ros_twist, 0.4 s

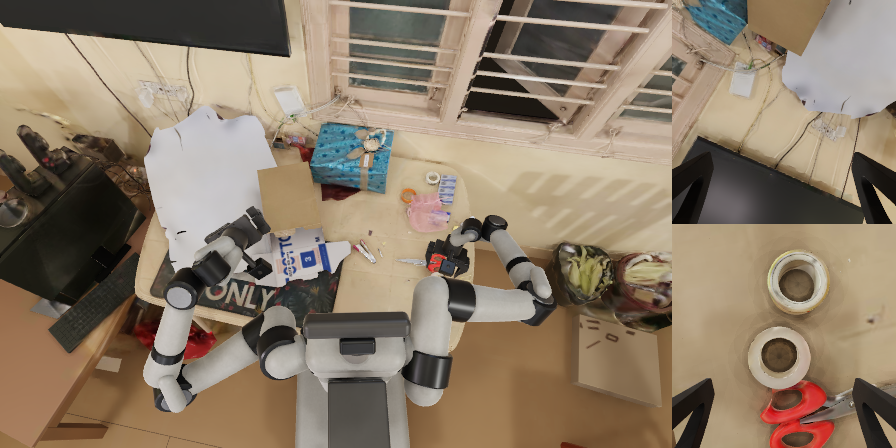R 306 -302 70, -37 18 -91, 40 92 2, 89. L 280 254 468, 77 2 -63, -35 85 -40, 89. Camera -153 21 1267, 47 2 -88, -1 -100 -2

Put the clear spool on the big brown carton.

right_twist: {linear: {x: -0.021, y: -0.003, z: -0.013}, angular: {x: -0.02, y: 0.05, z: 0.05}}
right_gripper: {position: 0.089}
left_twist: {linear: {x: 0.000, y: 0.000, z: 0.000}, angular: {x: 0.00, y: 0.00, z: 0.00}}
left_gripper: {position: 0.089}
